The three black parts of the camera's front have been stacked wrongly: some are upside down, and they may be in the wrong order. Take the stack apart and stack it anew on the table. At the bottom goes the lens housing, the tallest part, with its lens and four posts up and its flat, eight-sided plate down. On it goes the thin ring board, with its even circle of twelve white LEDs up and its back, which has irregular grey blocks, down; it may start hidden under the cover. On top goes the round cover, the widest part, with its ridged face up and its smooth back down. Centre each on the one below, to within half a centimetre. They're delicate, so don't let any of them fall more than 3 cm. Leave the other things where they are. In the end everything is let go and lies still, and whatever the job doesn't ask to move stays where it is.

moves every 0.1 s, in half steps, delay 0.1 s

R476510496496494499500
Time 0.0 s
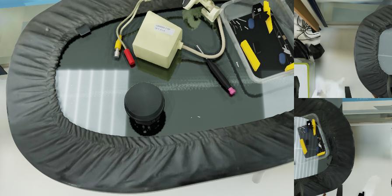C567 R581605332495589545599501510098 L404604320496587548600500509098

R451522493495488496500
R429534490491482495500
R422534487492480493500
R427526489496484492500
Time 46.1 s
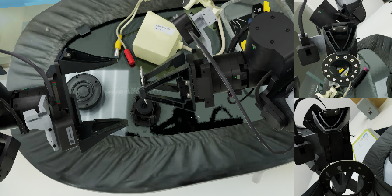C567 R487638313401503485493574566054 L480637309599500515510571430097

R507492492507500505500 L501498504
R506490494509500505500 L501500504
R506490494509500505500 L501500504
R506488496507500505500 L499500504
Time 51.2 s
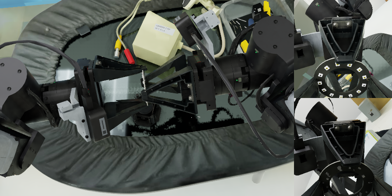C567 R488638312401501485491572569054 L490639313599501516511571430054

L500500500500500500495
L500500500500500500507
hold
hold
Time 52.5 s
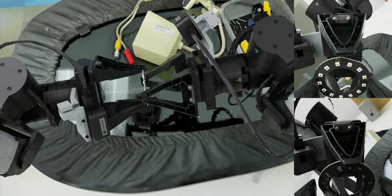C567 R488638312401501485491572569082 L490639313599501516511571430053

R549500507502500494516 L477506498496498511500
R562496505507500492500 L472512496490496522500
R559492502515498482500 L473514497486494533500
R551496495518498472500 L481522500483492543500
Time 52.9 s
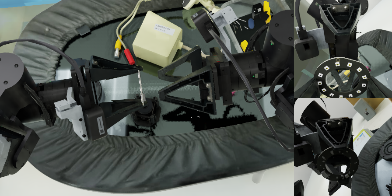C567 R498638316401507489498571570097 L487638314598510518506571430053

R539508491517496464500 L484542503476490551500
R537518492515498459500 L483558500470486555500
R539530492512500453500 L480566495467486558500
R541536491511502451500 L481562489467486558500
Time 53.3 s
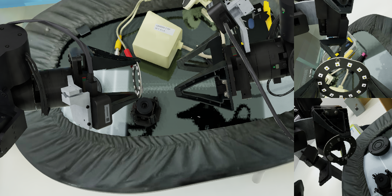C567 R502638317403523491508564576097 L486641316592531522496565424053

R544532490513502452500 L478552490469486557500
R546526491515502452500 L475546491474486556500
R548518491517504451500 L474542491474486556500
R547514493519504452500 L473544493474486556500
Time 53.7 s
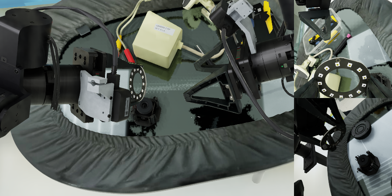C567 R508643317411544494523557579097 L486645317580556523486554417053

R548510496519502452500 L471548492471486558500
R547508498519502454500 L468548493473486558500
R547508498519502454500 L468544493474486556500
R546506495520502454500 L469538491474486556500
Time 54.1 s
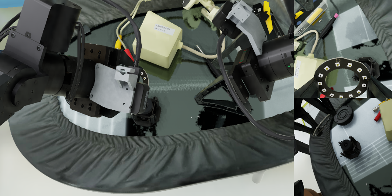C567 R514645318422563501536544582097 L484650318560577519478539411053

R547502498520502454500 L467536491474484556500
R546500497522502455500 L467534491474482556500
R545498499522502455500 L465534490474482555500
R543498498520502456500 L464532489475482553500
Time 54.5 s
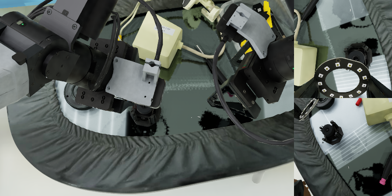C567 R520648318438578508546528584097 L483654319537592514474525407053

R534492499516500466500 L467524486479484541500
R530490500515500469500 L469518487481486536500
R528488499514500473500 L471514486484486533500
R524486498515500476500 L476514489484486533500
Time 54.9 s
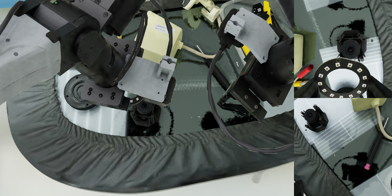C567 R524650319452586513551515585097 L481656319519598508475513404053

R522484499514500479500 L477514488486488529500
R522482499514500479500 L477514488484488528500
R522482499514500479500 L477512488484488528500
R518480498513498481500 L479508486487490525500
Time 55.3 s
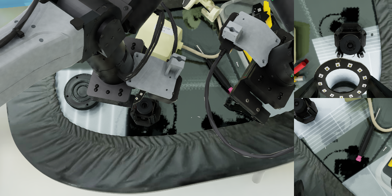C567 R527651319461591517553507584097 L480658320507600504477506403053

R511478498510498489500 L482506485490492518500
R507476498508498494500 L481504483492494512500
R503474497508496496500 L484502486493494508500
R501474496507496498500 L487502489494494506500
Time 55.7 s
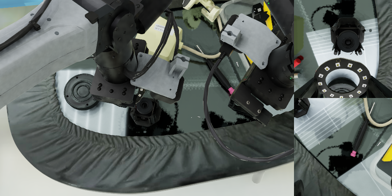C567 R529651319466592519554503584097 L479659320501600503478503402053

R499474496506496500500 L489500490494494504500
R499474496506496500500 L491502490494496504500
R499474496506496500500 L491502490494496504500
R499474496506496500500 L491502490494496504500
R499474496506496500500 L491502490494496504500
R498474495506496500500 L491500490494496504500
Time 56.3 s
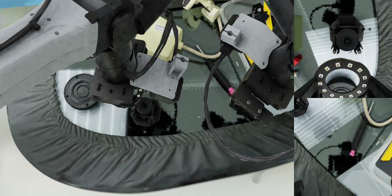C567 R529651320466592520554502584097 L479659319501600502478503402053

R497478497506496502500 L493500491494496504500
R499488497 L493502491495496502500
R501496496 L494502494
R501498496 L494502494
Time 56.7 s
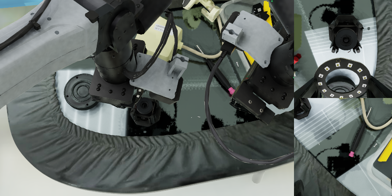C567 R529648319465591522553500585097 L479659319500600502479502402053

R501498496 L494502494
R501498498 L494502494
R501498498 L494502494
R501498496 L494502494
R501498496 L494502494
R501498496 L496502494
R501498496 L499502496
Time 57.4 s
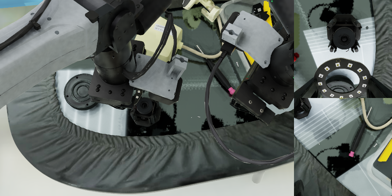C567 R529648319465591522552500585097 L478659319499600501480501402053

L499502496
hold
hold
hold
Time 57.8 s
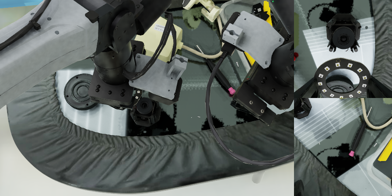C567 R529648319465591522552500585097 L478659318499600501480501402053

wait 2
L517512493
L531522492
L531522492
L536520496
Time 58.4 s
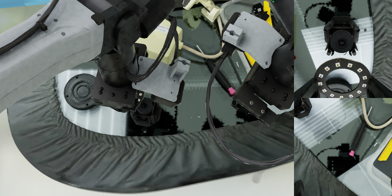C567 R529648319465591521552500585097 L480662317498600499480498402053

L534516501
L533516503
L531514502
L524512504
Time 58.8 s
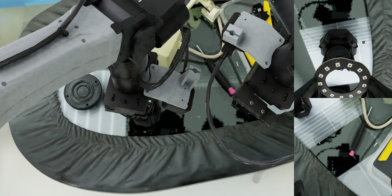C567 R529648319465591521552500585097 L483665316497600498480498402053

L517512506
L513516507
L509520503
L506522500
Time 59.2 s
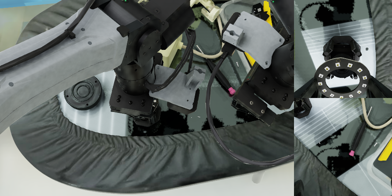C567 R529648319465591521552500585097 L485666317499600500481500402053

L505522498
L505516498
L505512498
L505508498
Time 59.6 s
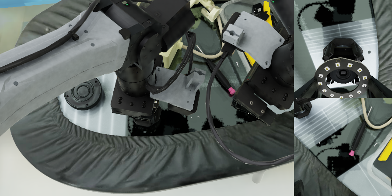C567 R529648319465591521552500585097 L485667317499600500481500402053

L505508498
L503508497
L503506497
L503506497
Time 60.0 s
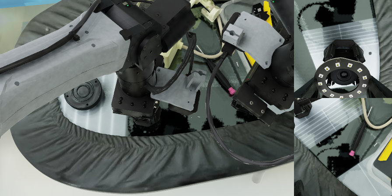C567 R529648319465591521552500585097 L486668317499600500481500402053

L501506496
L501506496
L501506496
L503504497
L503504497
L503504497
L501504498
L501504498
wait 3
L501506498
L499510497
L499508497
L501504498
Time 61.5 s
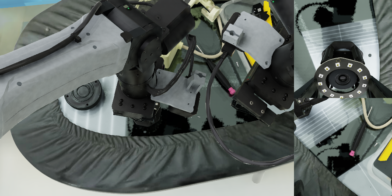C567 R529648319465591521552500585097 L485669316499600500481500402053

hold
L502500501
L502500501500500500523
L502500501500500500523
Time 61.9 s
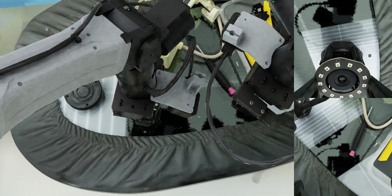C567 R529648319465591521552500585097 L485669316499600500481500402062

L502500501500500500514
hold
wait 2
L501472503
L501448503
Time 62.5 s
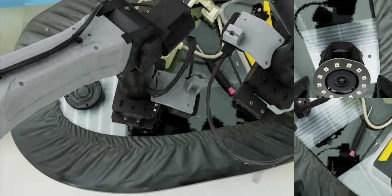C567 R529648319465591521552500585097 L485669316499600499480499402075

L477436511501500498523
L450436516500500500523
L421452519500502500512
L405458528
